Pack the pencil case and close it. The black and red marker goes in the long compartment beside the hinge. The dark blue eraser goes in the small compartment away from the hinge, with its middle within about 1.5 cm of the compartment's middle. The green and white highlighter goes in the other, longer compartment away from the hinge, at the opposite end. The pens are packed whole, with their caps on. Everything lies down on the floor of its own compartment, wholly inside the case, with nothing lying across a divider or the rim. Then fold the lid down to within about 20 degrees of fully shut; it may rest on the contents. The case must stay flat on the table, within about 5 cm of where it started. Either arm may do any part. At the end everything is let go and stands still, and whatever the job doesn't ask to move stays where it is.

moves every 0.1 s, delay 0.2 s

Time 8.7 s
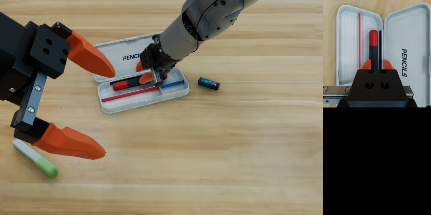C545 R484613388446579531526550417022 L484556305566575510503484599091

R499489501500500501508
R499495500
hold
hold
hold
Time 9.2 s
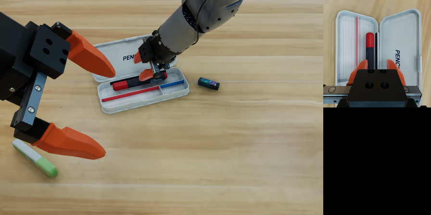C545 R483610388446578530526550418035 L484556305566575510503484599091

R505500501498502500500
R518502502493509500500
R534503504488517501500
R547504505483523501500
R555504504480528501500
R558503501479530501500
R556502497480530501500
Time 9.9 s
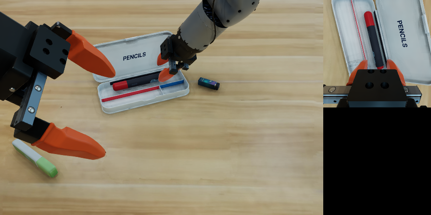C545 R498612389453584527500531405035 L484556305566575510503484599091

R550501497483527501500
R539501496487521500500
R524500497492513500500
R509499498498505500500
R502499499
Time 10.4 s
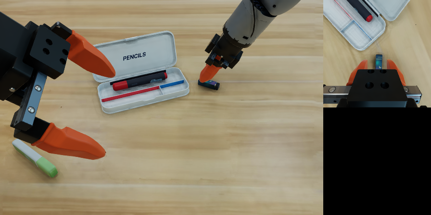C545 R522613387462591520456501410035 L484556305566575510503484599091

hold
hold
hold
R499505500
R500510500500499500500
R500513499
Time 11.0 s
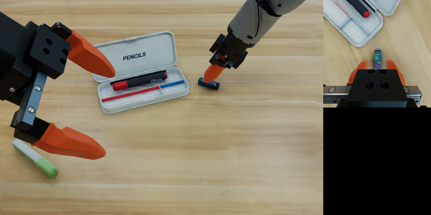C545 R524613387463591520454500411035 L484556305566575510503484599091

R500509499
R501508499
R501509500
R501508500
R501506500
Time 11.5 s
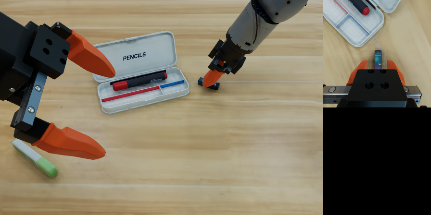C545 R523617387463591520454501411035 L484556305566575510503484599091

R500506500
R501505499499499500464
R501503499499499500464
R501501500500500500478
R501501500500500500487
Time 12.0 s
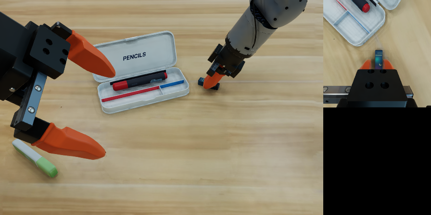C545 R523619386462591519455500411018 L484556305566575510503484599091

R501501500500500500487
R501501500500500500487
R499495500
R498489500
R496485500
R495483500
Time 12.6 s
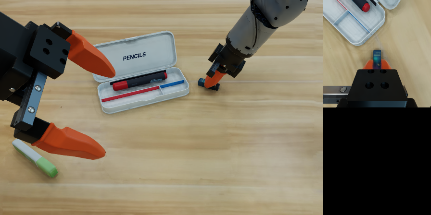C545 R524618386463591519455500411014 L484556305566575510503484599091

R496487500
R497493500
R499497500
R499498500
R499498500
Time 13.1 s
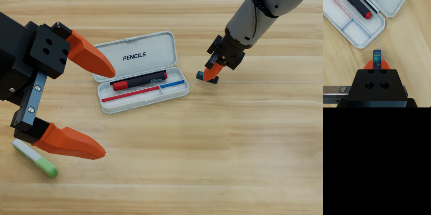C545 R522614386462591519455500411014 L484556305566575510503484599091

R499498500
R499498500
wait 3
R498499500500498500490
R494499500502493499490
R488500499504487499490
R483500498505482499490
R480499497506478499490
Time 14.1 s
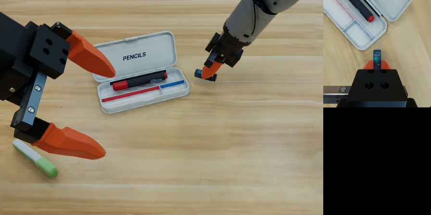C545 R520612386462590519461503408014 L484556305566575510503484599091

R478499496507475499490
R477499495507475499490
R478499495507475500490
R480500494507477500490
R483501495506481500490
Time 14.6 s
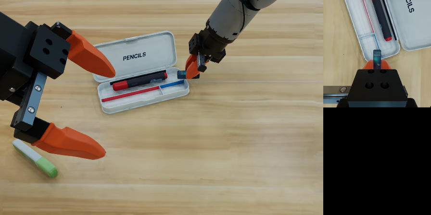C545 R510610385456589512504516401014 L484556305566575510503484599091

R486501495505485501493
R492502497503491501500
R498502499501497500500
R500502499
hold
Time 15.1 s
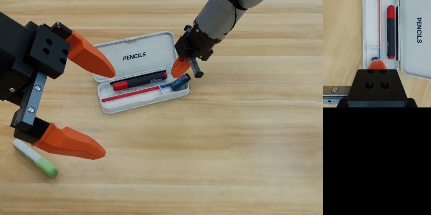C545 R503610383453588509529525408000 L484556305566575510503484599091

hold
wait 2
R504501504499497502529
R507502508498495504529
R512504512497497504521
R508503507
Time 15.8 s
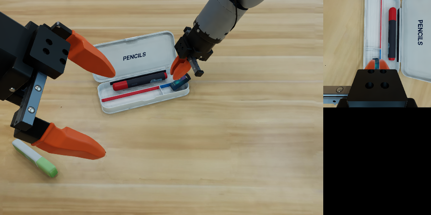C545 R504610383451587506532525409016 L484556305566575510503484599091

R503505503499499500500
R500507500498499500500
R500510500497499500500
R501510500
R501508501
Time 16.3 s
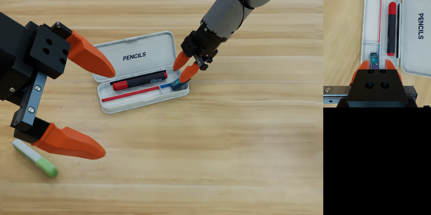C545 R506612385449586501534522409028 L484556305566575510503484599091

R501506500
R501506501
R501504500
R501502500
R501500500500500500471
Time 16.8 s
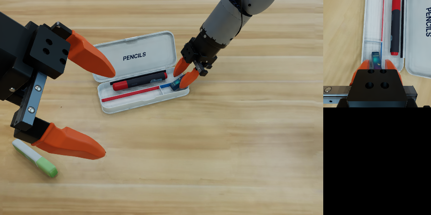C545 R506616385449586500535521409028 L484556305566575510503484599091

R501500500500500500471
R501500500500500500484
R500499500500500501486
R500499501500500501486
R501499501500500500486
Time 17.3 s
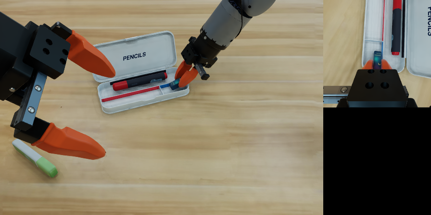C545 R506617385449586500535521408015 L484556305566575510503484599091

R499495499495499507490
R496491497491499514490
R499494500493500511490
R499498499496500507490
R496499497497500506490
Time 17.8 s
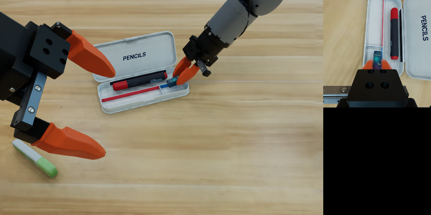C545 R505614384439579493533518408015 L484556305566575510503484599091

R497498498497500505490
R497496498497500505490
R497499498497500505490
R499500499498500503490
hold
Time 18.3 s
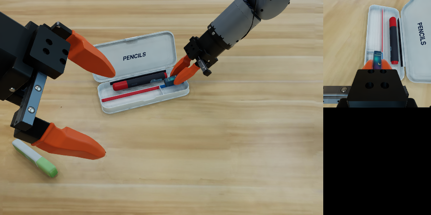C545 R503612383431571489532516407015 L484556305566575510503484599091

hold
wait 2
R499504500
R499508500
R499507500
R499506500
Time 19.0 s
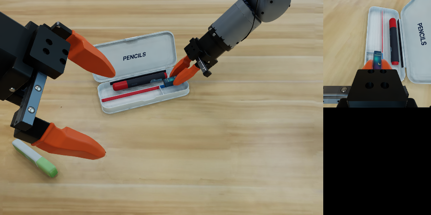C545 R503613383430570488532516407015 L484556305566575510503484599091

R499507500
R499506499
R500504499
R499502500500500500514
R499500500500500500505
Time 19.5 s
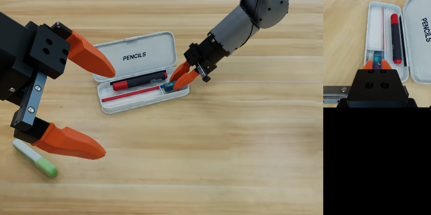C545 R503616383430570488532516407015 L484556305566575510503484599091

hold
hold
hold
hold
hold
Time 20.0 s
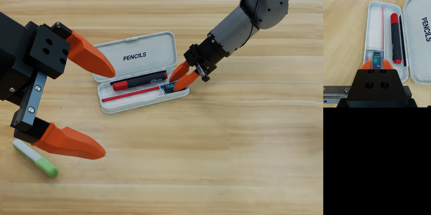C545 R503617383430570488532516407020 L484556305566575510503484599091

R500494500
R500488500
R500486501
R500486501501500500516
R500485501501500500516
R499490500500500500510
R499496501
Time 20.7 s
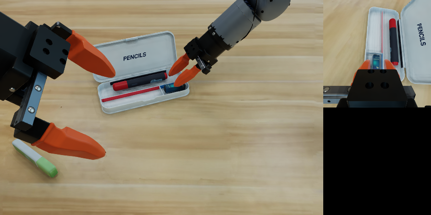C545 R503612382430570488532515406030 L484556305566575510503484599091

hold
hold
hold
hold
R516488499
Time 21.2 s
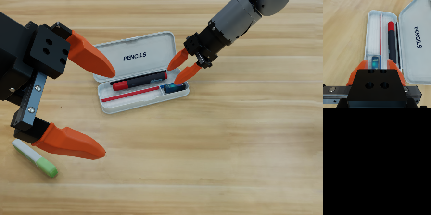C545 R502610383430570488532515406035 L484556305566575510503484599091

R551460496
R577436492
R566443493502502501500
R531472496
R507493499
hold
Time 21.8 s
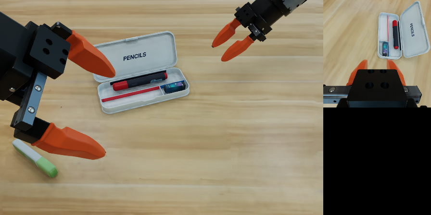C545 R526591378430570488532516407035 L484556305566575510503484599091

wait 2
L499502502
L498507506501501502500
L495514512503502505500
L492521518504503508500
L488528524504504510500
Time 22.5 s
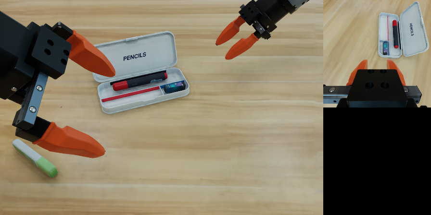C545 R527590378430570488532516406035 L483557307565576511504482598091

L484533527503504511500
L479536529503505512500
L475539529502507513500
L471541529501507514500
L468542527499508513500
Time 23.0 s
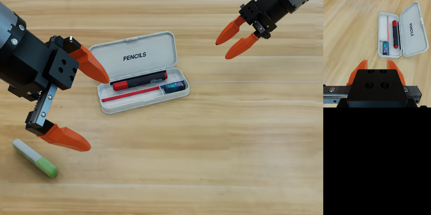C545 R527590378430570488532516407035 L477570318553584512516476596091

L465542524498509512500
L463541520497509511500
L462539516495509510500
L461536513494509509500
L463533509494509507500
